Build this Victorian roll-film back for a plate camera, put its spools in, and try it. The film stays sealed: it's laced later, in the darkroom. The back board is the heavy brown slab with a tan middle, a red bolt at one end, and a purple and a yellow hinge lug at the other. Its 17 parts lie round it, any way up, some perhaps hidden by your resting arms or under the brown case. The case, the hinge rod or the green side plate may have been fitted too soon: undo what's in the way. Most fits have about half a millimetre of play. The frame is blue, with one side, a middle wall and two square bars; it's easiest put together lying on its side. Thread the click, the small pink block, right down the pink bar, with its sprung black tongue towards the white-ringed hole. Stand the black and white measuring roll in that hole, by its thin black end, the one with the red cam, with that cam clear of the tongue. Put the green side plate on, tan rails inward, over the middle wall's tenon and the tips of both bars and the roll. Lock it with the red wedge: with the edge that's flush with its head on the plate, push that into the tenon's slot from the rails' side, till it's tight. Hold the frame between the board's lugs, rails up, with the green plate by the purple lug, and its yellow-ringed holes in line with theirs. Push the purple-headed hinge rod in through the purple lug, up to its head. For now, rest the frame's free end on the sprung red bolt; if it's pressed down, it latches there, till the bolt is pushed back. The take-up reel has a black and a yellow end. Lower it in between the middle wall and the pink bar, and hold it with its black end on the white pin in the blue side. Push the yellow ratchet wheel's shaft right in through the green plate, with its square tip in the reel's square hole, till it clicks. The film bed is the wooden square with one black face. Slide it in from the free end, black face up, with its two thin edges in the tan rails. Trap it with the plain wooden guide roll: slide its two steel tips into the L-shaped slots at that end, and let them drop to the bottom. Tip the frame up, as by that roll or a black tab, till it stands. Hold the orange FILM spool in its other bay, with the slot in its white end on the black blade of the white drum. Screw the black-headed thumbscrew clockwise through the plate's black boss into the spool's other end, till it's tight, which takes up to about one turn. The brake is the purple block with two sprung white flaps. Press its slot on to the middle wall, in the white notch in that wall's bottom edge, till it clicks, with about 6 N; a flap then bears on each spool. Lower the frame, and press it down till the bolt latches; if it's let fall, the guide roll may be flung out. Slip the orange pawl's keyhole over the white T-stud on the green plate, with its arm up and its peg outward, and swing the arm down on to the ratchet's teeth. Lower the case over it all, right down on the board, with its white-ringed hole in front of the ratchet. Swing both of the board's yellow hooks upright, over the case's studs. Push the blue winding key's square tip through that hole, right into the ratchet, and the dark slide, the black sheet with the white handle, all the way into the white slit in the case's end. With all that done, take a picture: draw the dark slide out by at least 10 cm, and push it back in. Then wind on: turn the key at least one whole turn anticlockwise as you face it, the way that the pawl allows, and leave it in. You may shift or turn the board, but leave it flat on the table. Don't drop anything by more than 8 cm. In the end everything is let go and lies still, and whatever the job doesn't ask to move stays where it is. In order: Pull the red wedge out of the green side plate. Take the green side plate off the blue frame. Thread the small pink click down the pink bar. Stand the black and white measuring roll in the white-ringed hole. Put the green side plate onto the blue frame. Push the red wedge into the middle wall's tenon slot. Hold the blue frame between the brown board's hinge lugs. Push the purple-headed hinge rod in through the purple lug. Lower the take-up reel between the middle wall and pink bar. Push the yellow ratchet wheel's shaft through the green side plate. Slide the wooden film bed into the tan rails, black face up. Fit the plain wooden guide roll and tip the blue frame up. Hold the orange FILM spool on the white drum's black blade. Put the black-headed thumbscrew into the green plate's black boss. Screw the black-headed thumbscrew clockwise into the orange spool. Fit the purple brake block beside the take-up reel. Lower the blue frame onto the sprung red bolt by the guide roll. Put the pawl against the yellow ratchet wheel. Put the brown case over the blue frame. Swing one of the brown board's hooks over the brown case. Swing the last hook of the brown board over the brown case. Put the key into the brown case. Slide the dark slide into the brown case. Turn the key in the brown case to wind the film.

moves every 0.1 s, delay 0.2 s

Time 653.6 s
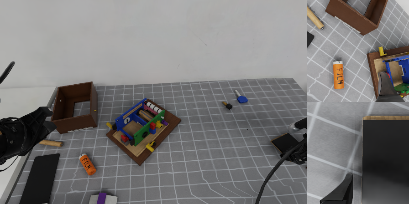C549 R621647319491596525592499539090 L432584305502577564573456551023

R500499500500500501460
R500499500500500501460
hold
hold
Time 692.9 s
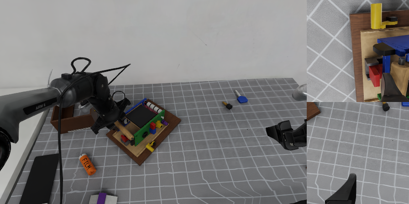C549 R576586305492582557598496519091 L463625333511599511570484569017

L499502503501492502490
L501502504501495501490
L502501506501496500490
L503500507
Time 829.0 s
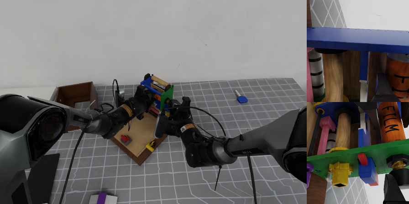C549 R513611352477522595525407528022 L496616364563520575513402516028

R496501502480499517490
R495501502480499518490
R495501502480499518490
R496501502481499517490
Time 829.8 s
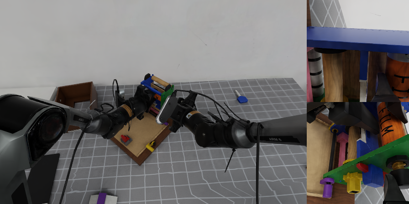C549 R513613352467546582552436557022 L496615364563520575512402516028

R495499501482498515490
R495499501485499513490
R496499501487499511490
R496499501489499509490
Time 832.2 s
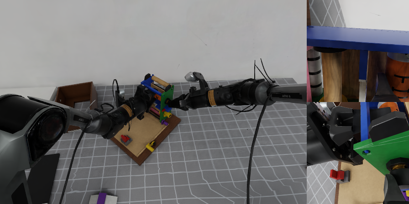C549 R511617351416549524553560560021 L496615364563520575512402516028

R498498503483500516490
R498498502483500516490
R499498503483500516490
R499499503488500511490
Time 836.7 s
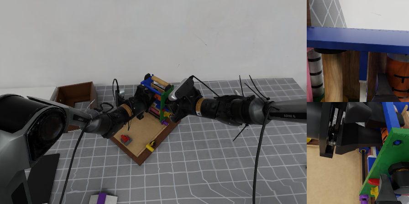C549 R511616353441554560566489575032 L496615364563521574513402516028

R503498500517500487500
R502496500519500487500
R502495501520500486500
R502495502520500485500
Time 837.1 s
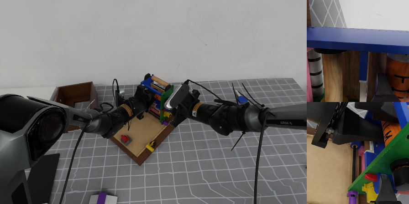C549 R511616353448552568562468571032 L496615364563521574513402516028

R503497502520501484500
R503499501520501484500
R504499501519501484500
R504499501519501484500
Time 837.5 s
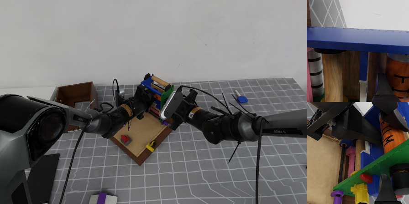C549 R511613353455544578554444562032 L496615364563521574513402516028

R503498501519501484500
R503499501520501484500
R503498500520501484500
R504498500519501484500
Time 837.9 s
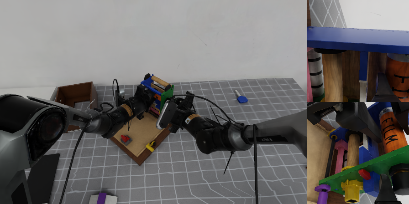C549 R511613353462534586542424549032 L496615364563521574513402516028

R503497500519501484500
R503497500519501484500
R503498499514501489500
R503498499508500494500
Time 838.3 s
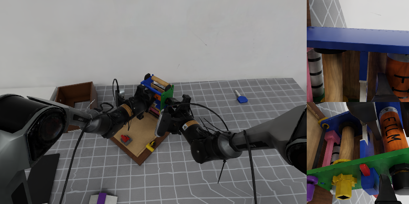C549 R510612353467522592528409531032 L496615364563521574513402516028

R503498499503500498500
R502499499
R502499499
R502499499
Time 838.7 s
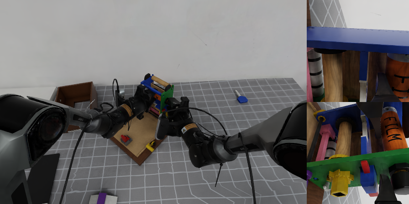C549 R511611353469517593521405524032 L496615364563521574513402516028

R502499500
hold
hold
hold
hold
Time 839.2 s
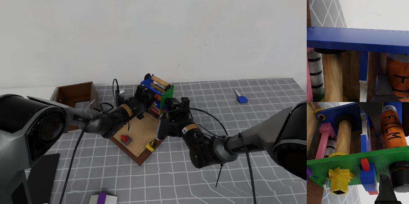C549 R511611353469516594521405523032 L496615364563521574513402516028

R499500500501500500468
R499499500501500500468
R500500500500500500479
R500500500500500500479
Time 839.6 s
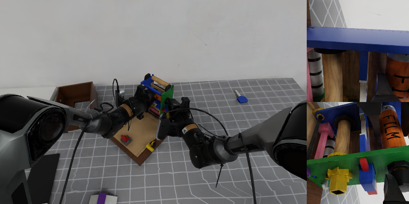C549 R511611353469516594521405523021 L496615364564521574513402516028

R500500500500500500479
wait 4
R499500501494500505490
R499500501489499510490
R497500501484499515490
R497501502482499516490
R497500501481499517490
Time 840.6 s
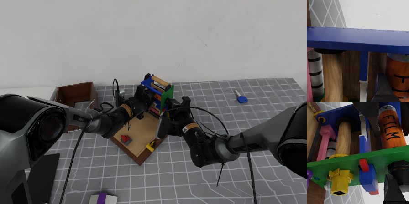C549 R511612353468519593526408528021 L496615364564521574513402516028

R496500501481499517490
R497500501481499517490
R497500501481499516490
R497500501481498516490
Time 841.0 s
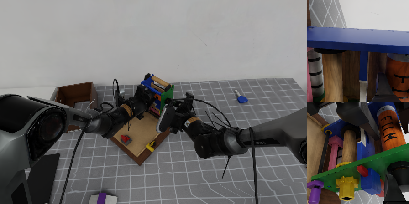C549 R511612353464531588542421545021 L496615364564521574513402516028

R497500501481498516490
R497500501481499516490
R497499501480499516490
R497499501481499516490
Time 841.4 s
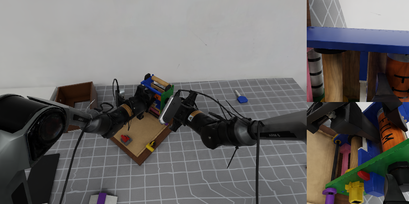C549 R511613354456541580553440560021 L496615364564521574513402516028

R497499500481499516490
R496499500482499515490
R497499500483499514490
R497499500484499513490
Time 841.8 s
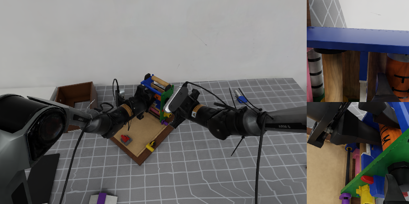C549 R511614354448548571562464570021 L496615364564521574513402516028

R497499500484500512490
R497499501484500513490
R498499501484499514490
R497499501483499515490
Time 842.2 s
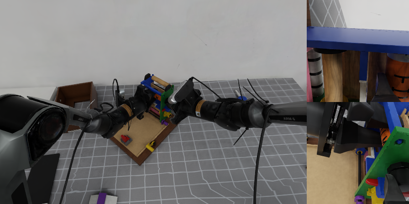C549 R511615353440552561566487574021 L496615364564521574513402516028

R497498501483499515490
R497498500482499515490
R497498501482499515490
R497498501482499516490
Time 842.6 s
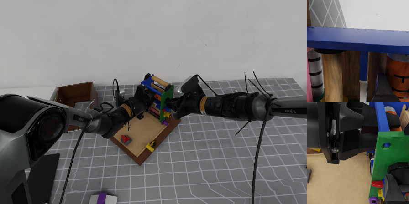C549 R511616353432552551565512575021 L496615364564521574513402516028

R497498501483499516490
R497498501483499516490
R497498501482499516490
R497498501481500516490
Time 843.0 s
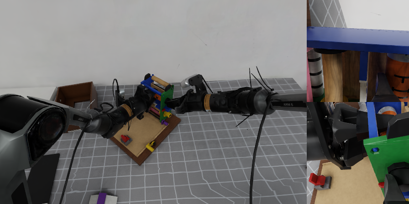C549 R510616352423549541561537570021 L496615364564521574513402516028

R500500500500500500490
R500500500500500500490
hold
hold
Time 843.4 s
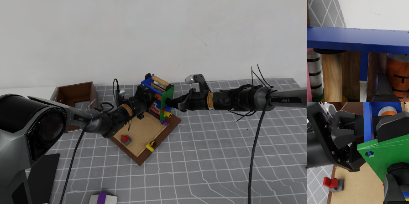C549 R510617352418545535556550566021 L496615365564520574513402516028

hold
R500500501497500503490
R500500501493500506490
R500500501491500508490
R499500501488500510490
R500500500500500500490
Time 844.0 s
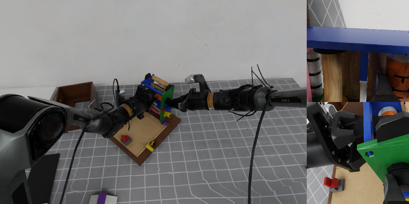C549 R510617352417545534555552566021 L496615365564520574513402516028

R500500500500500500490 L499501499
L499501499
hold
R501500501500501500520
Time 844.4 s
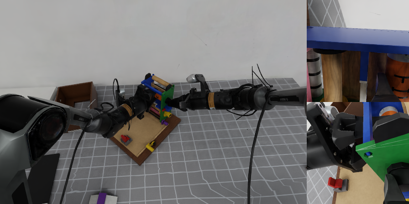C549 R510617352415543532552555565021 L496615365564520574513402516028

R501500501500501500520
R501500501500501500515
hold
hold
hold
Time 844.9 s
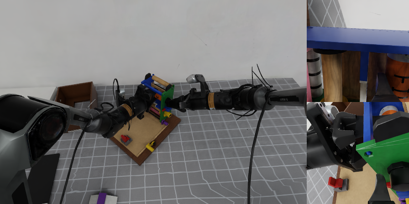C549 R510617352415543531552555565040 L496615365564520574513402516028

hold
hold
hold
hold
hold
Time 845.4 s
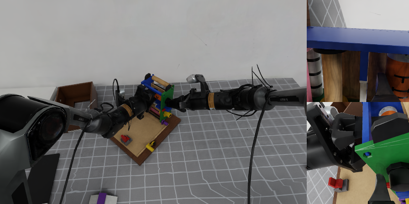C549 R510617352415543532552556564040 L496615364564520574513402516028

L499500500500500500514
L500500500500500500507
hold
L507496497
L509497495501503500500
L509497495501503500500
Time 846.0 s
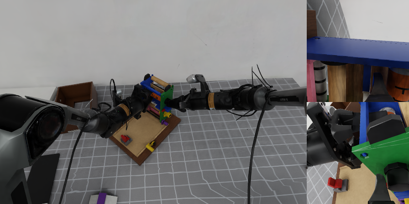C549 R510617352416543532553556564040 L493616366561522576513402517035

L509497496501503500500
L507497496
L505497498
L502497500
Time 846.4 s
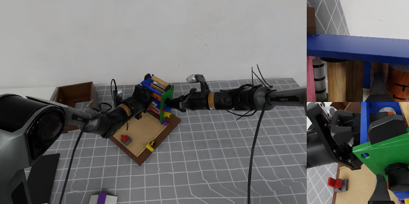C549 R510617352416543532553555564040 L494616365562522576513402517035

L501497500
L500498501
L500498501
hold
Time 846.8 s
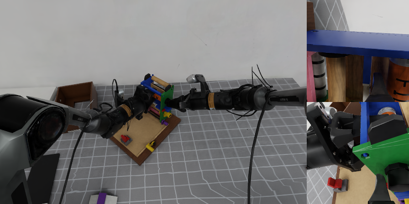C549 R510617352416543532553555564040 L495616365563522575514402517035

hold
R507496499 L495498495
R514492498501501499500 L490497490
R521483507505506498500 L483497483
R524476515508511496500 L479497479499499501500
R521479516508511496500 L480500482
R523478519508513496500 L479501489496495505518
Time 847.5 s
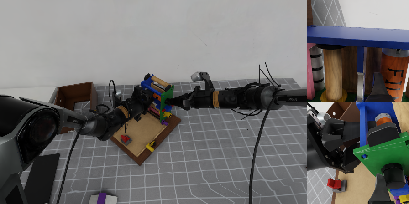C549 R514613353417543536556553564040 L493614361564520574513402516035

R526476520508515496500 L477502495492491508518
R524479517507513496500 L478504499491490508508
R527477516507514497500 L475508498489488509500
R530475515507515496500 L473510495487487509500
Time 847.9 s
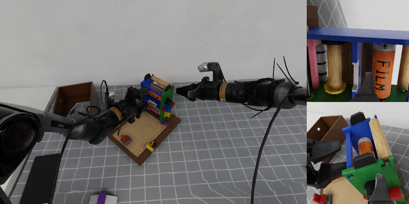C549 R521604359426542552567543561040 L488611358559525577516403519052

R528478513506514497500 L477510493487488508500
R530477511505515497500 L478510488486489507500
R533476509505516496500 L477510484485489507500
R532478508505515497500 L478510484486490506500
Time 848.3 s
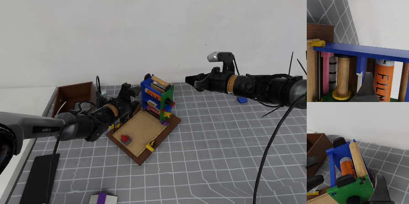C549 R529596363436540566577536553040 L480610357547537580520407531052

R534477506505515497500 L477513481485490506500
R536477504504516497500 L476515477484490505500
R535478502503515497500 L478516476484491505500
R537478499502516497500 L475520474483492505500
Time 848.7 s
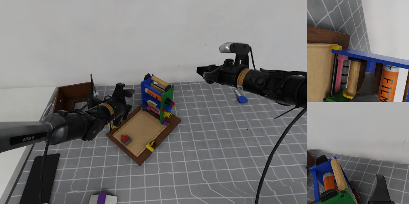C549 R539588364449538578586530542040 L474610353536549579520413545052

R538479496502516497500 L473524472482492506500
R537481495502516498500 L472526472483492505500
R538482491501516498500 L471527470483492505500
R539483488500516498500 L471528468482492505500
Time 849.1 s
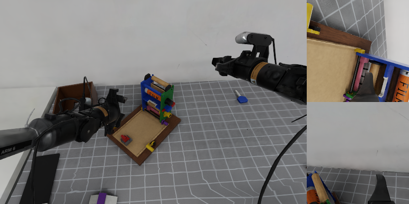C549 R550580363465536586593526527040 L467613345527562574519422559052

R540484486499516498500 L472527466482493505500
R539486482499516499500 L475526464482493504500
R538488479498516500500 L476526462482493504500
R538489477498517500500 L476525461481493504500
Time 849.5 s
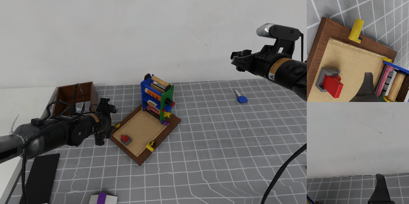C549 R562573358481536591597524511040 L459619336520574564517433572052

R537491474497516500500 L478524458481494503500
R536494472497515500500 L481523456480494501500
R533496470496514501500 L483523454480495501500
R530500467494514502500 L486521453480496500500
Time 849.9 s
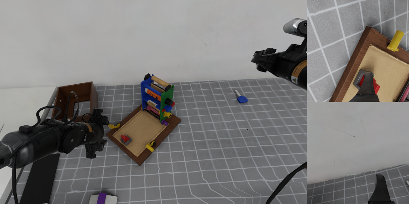C549 R574569349497538592597524493040 L453624325514584552514446583052

R529502465493513502500 L488520451480496499500
R527503463493512503500 L490519451480497498500
R523507462492511503500 L493517449480497497500
R520509461491510504500 L496515447479498496500
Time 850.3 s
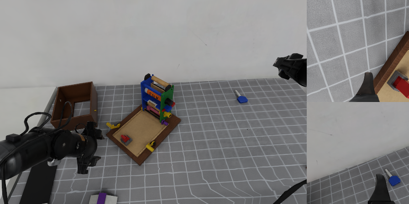C549 R583568337510544589594526477040 L449628312512592537510462592052

R517510463492509503500 L498513449480498496500
R512508472493506503500 L500511451481498496500
R508507481495504502500 L501509455482499495500
R505505487496502501500 L502508459484499495500
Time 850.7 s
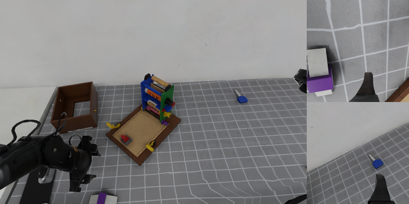C549 R588569325516551585590528466040 L448631300515596523507476597052

R504504490497502501500 L503507463486499496500
R504503493 L503506469488499497500
R503502496 L502505474489499497500
R503501499 L502504476490499497500
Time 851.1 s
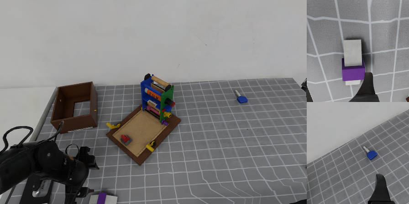C549 R590571319517556581588528462040 L449632289519598510505489599052

R503500500 L502504478491500497500
R502500501 L502504479492500497500
R503500501 L502504479492500498500
R503500501 L502504479491499498500
